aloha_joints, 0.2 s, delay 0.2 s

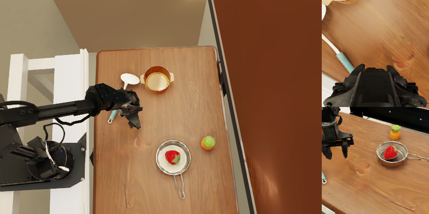R joints 24 -2 41 3 53 -14, 211 97 69, -1 0 -100, 57 -82 0, 38. Camera 277 -122 829, 3 30 -95, 100 -10 0
[0.420, -0.030, 0.709, 0.051, 0.923, -0.240, 0.68]

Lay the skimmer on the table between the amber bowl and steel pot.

[0.711, -0.019, 0.729, 0.057, 0.882, -0.410, 0.69]
